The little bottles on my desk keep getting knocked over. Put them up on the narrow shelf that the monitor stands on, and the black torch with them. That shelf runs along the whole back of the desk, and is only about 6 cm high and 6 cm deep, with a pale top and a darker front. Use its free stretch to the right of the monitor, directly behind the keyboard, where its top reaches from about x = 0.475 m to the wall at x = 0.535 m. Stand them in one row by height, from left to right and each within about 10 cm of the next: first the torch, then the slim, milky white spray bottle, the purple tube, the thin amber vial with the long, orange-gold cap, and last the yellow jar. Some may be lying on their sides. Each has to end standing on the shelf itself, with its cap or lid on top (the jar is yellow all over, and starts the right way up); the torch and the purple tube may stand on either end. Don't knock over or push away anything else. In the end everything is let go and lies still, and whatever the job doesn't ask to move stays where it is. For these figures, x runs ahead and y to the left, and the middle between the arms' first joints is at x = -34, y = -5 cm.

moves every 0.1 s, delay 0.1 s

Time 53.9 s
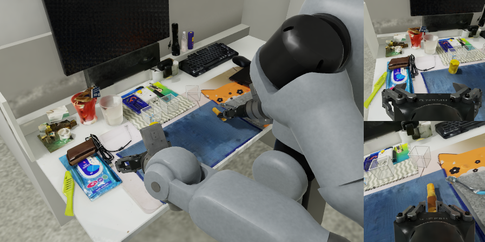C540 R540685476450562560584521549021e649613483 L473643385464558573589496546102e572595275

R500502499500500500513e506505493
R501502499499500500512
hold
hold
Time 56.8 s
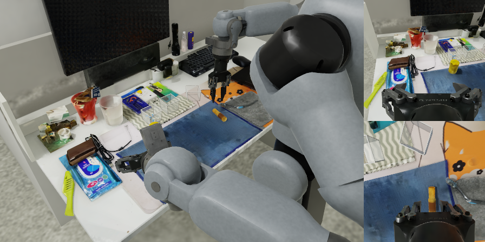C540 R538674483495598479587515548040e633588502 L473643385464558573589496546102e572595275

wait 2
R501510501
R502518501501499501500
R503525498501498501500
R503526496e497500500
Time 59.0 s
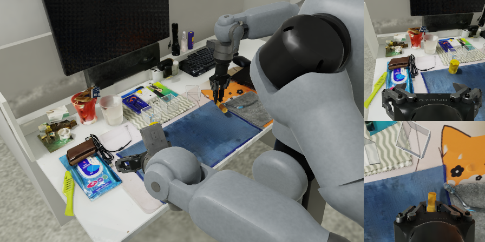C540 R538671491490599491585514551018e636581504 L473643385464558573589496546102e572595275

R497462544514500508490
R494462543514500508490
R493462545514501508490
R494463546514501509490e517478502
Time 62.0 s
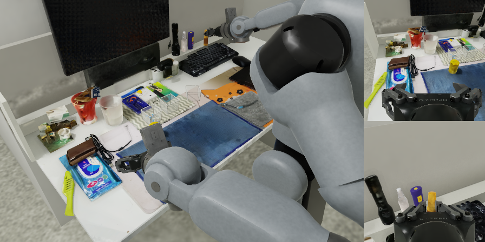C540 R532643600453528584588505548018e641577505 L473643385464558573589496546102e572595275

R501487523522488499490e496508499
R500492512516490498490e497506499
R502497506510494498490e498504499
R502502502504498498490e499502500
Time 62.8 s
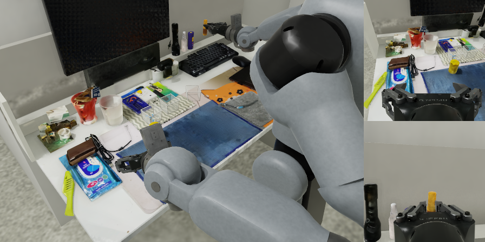C540 R532640604444512582581492558018e638580505 L473643385464558573589496546102e572595275

R501502500
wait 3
R494504508
R488507516
R485511519
R486514521
R490520518
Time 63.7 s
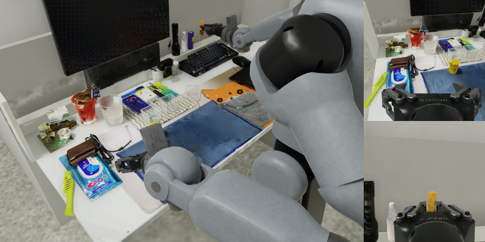C540 R526645610443513581581492558018e630584504 L473643385464558573589496546102e572595275

R492522515
R497524511
R498524508
R501519506
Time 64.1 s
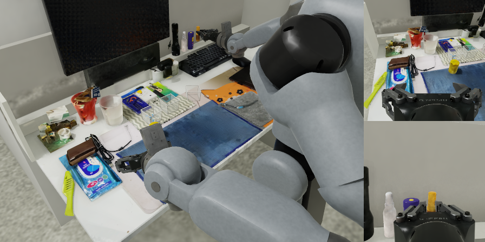C540 R523654614443513581581492558018e619591501 L473643385464558573589496546102e572595275

R502514504
R502507503
R501505502
R500501501500500501514
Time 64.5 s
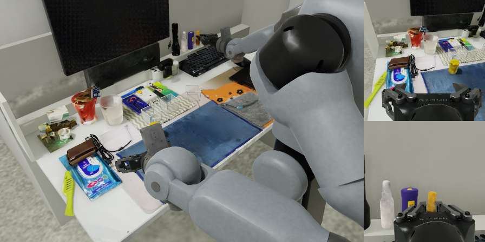C540 R524659615443513581581492558018e614596498 L473643385464558573589496546102e572595275

R501500500500500501513
R501500500500500501511
hold
hold
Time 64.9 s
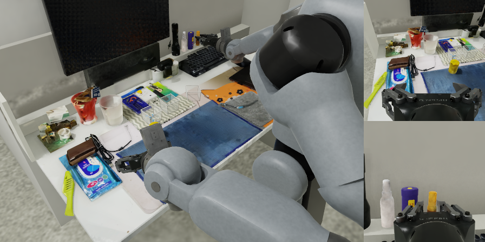C540 R524659615443512581581492558030e614596498 L473643385464558573589496546102e572595275

hold
hold
R503494495
R506488490
R512476482500499500540
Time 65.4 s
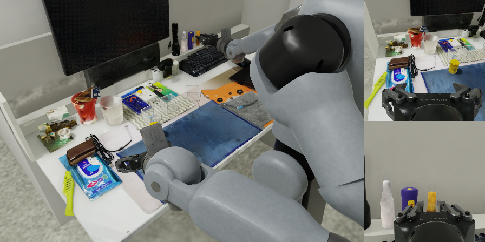C540 R526656613444512582582492557035e622592500 L473643385464558573589496546102e572595275

R514469475500499500540
R514462472499499500535e554471510
R512460470499498500515e551473505
R510461476499499502505
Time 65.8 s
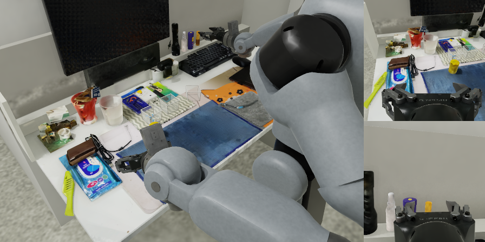C540 R532644604444513582582492557073e637583504 L473643385464558573589496546102e572595275

R508466481
R503482488
R501493496
hold
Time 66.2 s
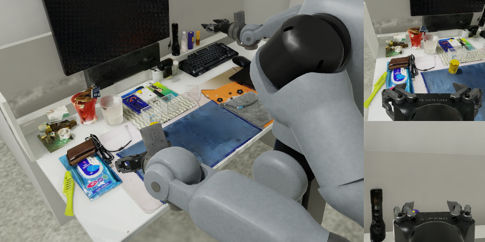C540 R534635599443512581581493558074e645577504 L473643385464558573589496546102e572595275

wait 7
R473510473499492498500e493501501
R408536397497470494500e474505504
R417532406497473495500e476505503
R396548336494459493500e461507503
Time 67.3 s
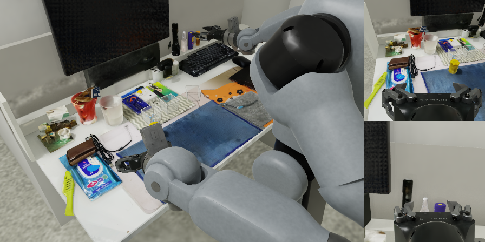C540 R510644572424518563562491578074e640578505 L473643385464558573589496546102e572595275

R438531389497472495500e475503502
R419551290492451492500e453506501
R456532359496466494500e469503500
R470542288493452491500e455505497
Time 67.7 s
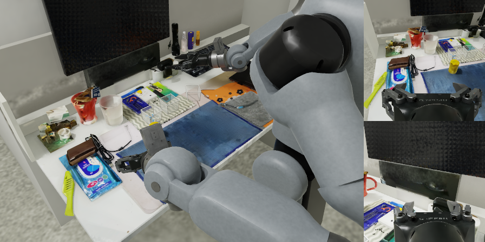C540 R485661504405530510508493599074e626579505 L473643385464558573589496546102e572595275

R490525365496469494500e471502498
R510527337494463493500e465503496
R521520377497470494500e472500496
R516512418497481496500e481501497
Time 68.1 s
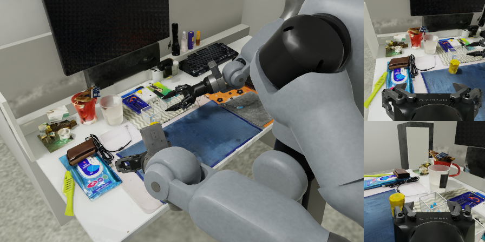C540 R489670451413537468466499594074e616580505 L473643385464558573589496546102e572595275

R504501483499496499500
R499499502
hold
hold
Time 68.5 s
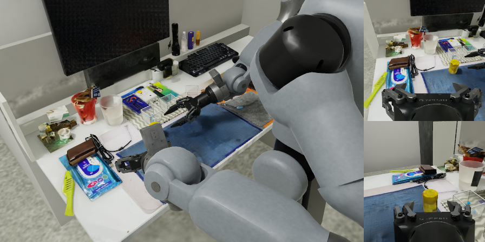C540 R490670447414537465463500593074e611581504 L473643385464558573589496546102e572595275

hold
R491504498
R482507495
R477509490
R476509490
R480509491
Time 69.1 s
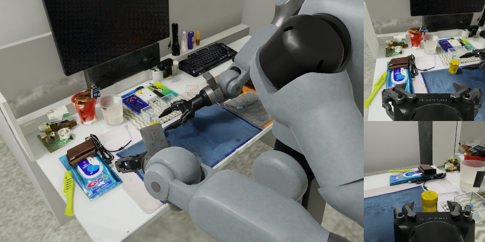C540 R482674445414538465463501593074e606583502 L473643385464558573589496546102e572595275

R483507493
R488505495
R491503496
R495501497500500501460
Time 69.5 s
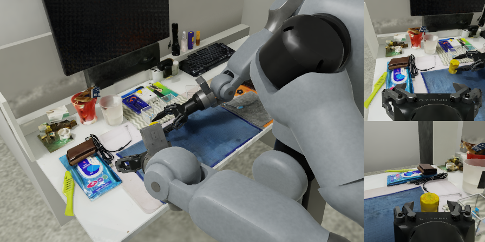C540 R477676443414537465463500593074e602586500 L473643385464558573589496546102e572595275

R498501497500500500460
R499500498500500500460
R499499498500500500460
R499499498500500501460
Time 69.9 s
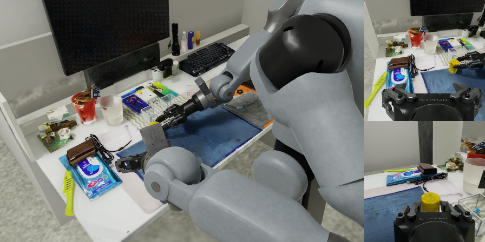C540 R477676443414538466463500593041e601587499 L473643385464558573589496546102e572595275

R499499498500500501460
R499499498500500500460
R499491500
R500482501
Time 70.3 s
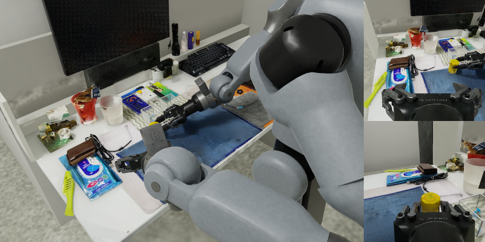C540 R477675442414538465463500593041e603584501 L473643385464558573589496546102e572595275

R502466508
R504455515500503500490
R506446523501505500490
R509445524501506500490
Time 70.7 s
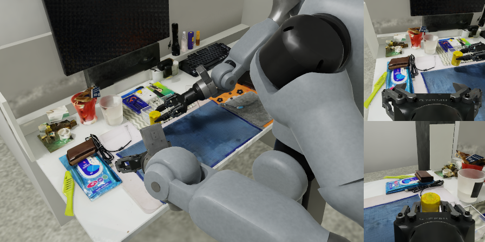C540 R478661448413539469466500594041e608576504 L473643385464558573589496546102e572595275

R510446528501506500490
R511447529500506500490
R511447532501507500490
R511448532501507500490
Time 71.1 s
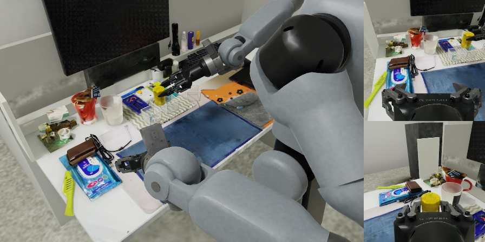C540 R483641460411540478476499597041e619563508 L473643385464558573589496546102e572595275

R509454527501505501490
R508460525501505501490
R505478514
R501490505
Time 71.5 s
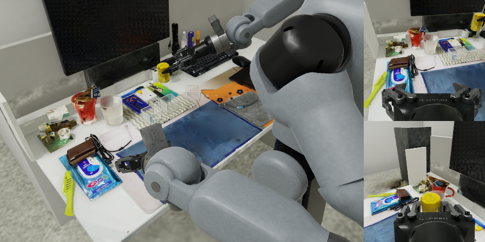C540 R485626470410540484482498598041e629555509 L473643385464558573589496546102e572595275

hold
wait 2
R499502510500502500490e501501500
R495507538499508500490e503505500
R493513579498517500490e506511500
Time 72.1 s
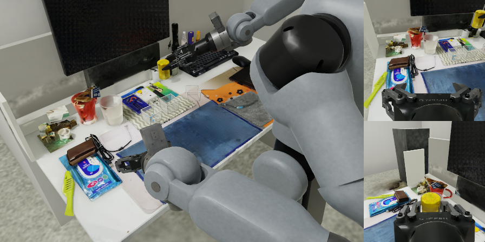C540 R484628478409540490489500599041e631557509 L473643385464558573589496546102e572595275

R496520618498525501490e509516499
R509525648498531501490e511519498
R529531667498535500490e513522497
R525519608500522500490e509514498
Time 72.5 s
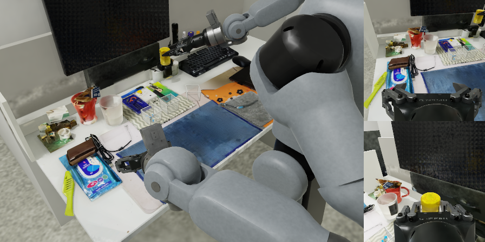C540 R487636527411540522525504597041e634562509 L473643385464558573589496546102e572595275

R540520609501523500490e509514498
R562523633500530502490e510518497
R555519606501523500490e509513497
R567518598501522499490e510512497
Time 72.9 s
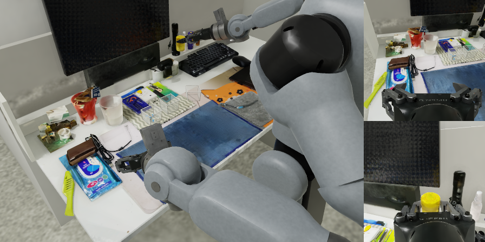C540 R507645572423539550556503583041e638568507 L473643385464558573589496546102e572595275

R579515601501525501490e509514496
R567513580502520500490e508510497
R564510563502517499490e507508497
R557506553502515500490e505508497
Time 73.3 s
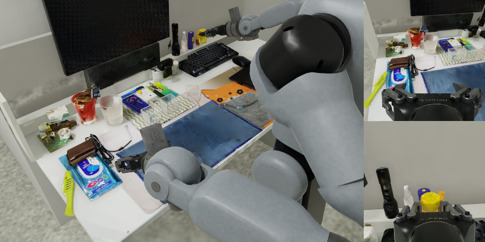C540 R534649604440538571577503564041e642572506 L473643385464558573589496546102e572595275

R556505548502514499490e506506498
R527503522501506500490e503503499
R503499504
hold
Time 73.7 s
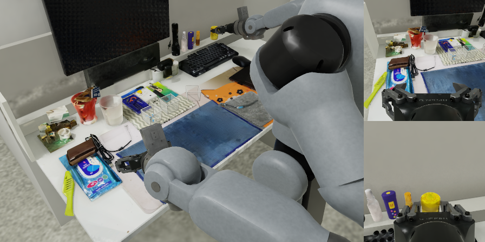C540 R545650613447537576582502557041e642573506 L473643385464558573589496546102e572595275

hold
hold
R493501508
R487503516
R483505521
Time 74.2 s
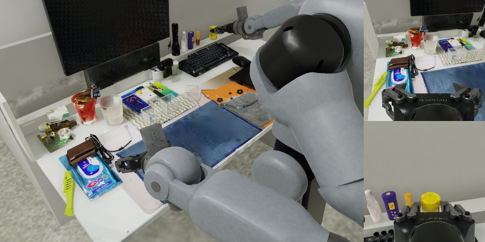C540 R541651617446537576582502557041e637576506 L473643385464558573589496546102e572595275

R484506522
R486510522
R488513521
R493518517
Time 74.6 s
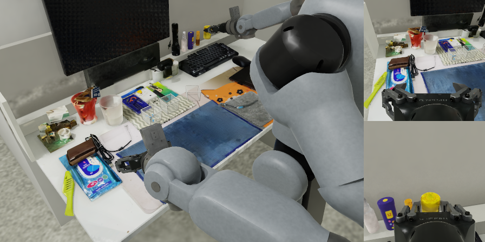C540 R534656624446537575582503558041e623582504 L473643385464558573589496546102e572595275

R496519514
R500516509
R502512506
R503507504
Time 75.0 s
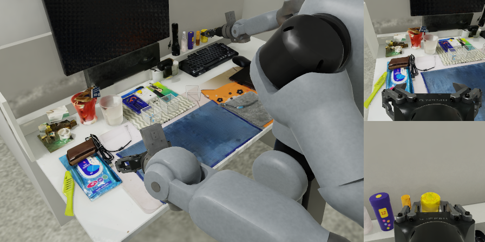C540 R533661626446537576582502557041e614588502 L473643385464558573589496546102e572595275

R502506502
R501503501500501500514
R500502500500501500513
R500500500500500500512
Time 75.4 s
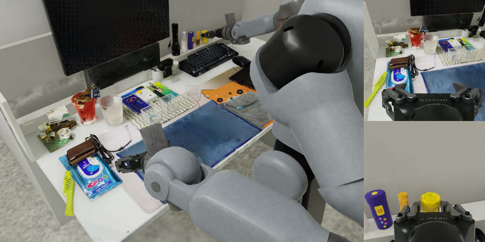C540 R534662627447537576583502556050e611590500 L473643385464558573589496546102e572595275

hold
hold
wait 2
R503494495
R506488490
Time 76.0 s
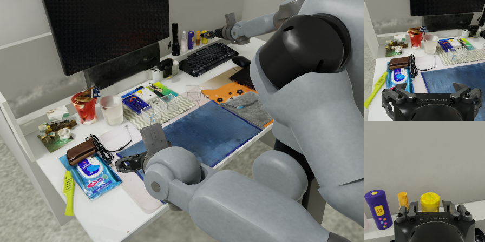C540 R534662626447537576583502556053e615587502 L473643385464558573589496546102e572595275

R511477482500499500540
R512470474500499500540
R513463470499499500538
R511460468499498501519
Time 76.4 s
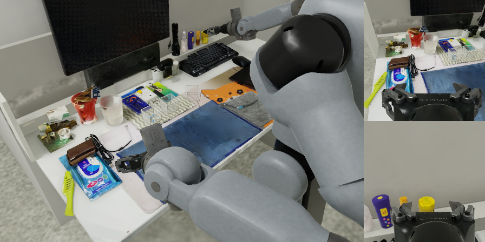C540 R541651619448537577583501555094e634576506 L473643385464558573589496546102e572595275

R509464474499498501508
R508470479
R503483488
R500494495
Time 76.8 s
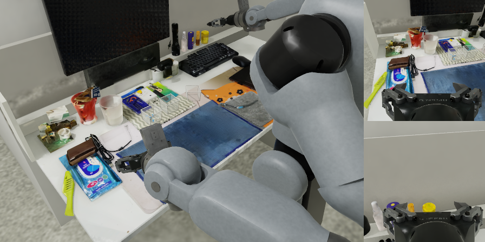C540 R544638612447537576582502557101e647568506 L473643385464558573589496546102e572595275

R501502499
R502502500
R502501500
hold
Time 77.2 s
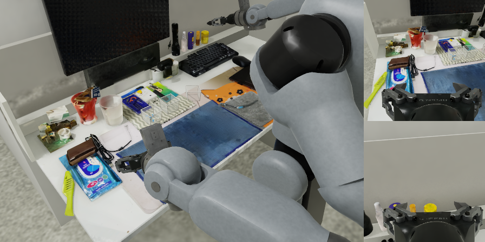C540 R544639611447537576582502557101e648567506 L473643385464558573589496546102e572595275

hold
hold
hold
hold
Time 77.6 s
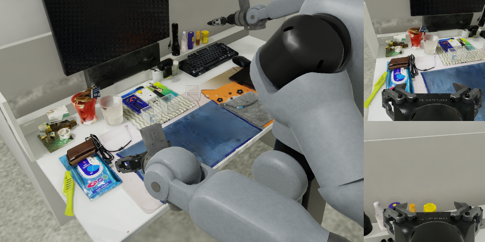C540 R544639611447537576582502557101e648567506 L473643385464558573589496546102e572595275

hold
hold
hold
hold
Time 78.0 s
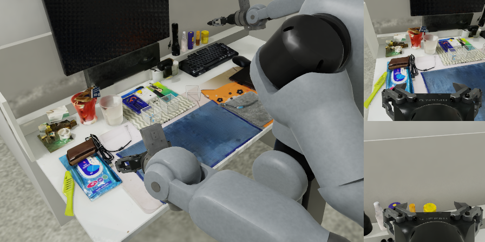C540 R544639611447537576582502557101e648567506 L473643385464558573589496546102e572595275

hold
hold
hold
hold
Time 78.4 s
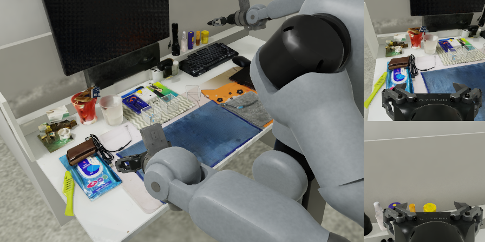C540 R544639611447537576582502557101e648567506 L473643385464558573589496546102e572595275

done
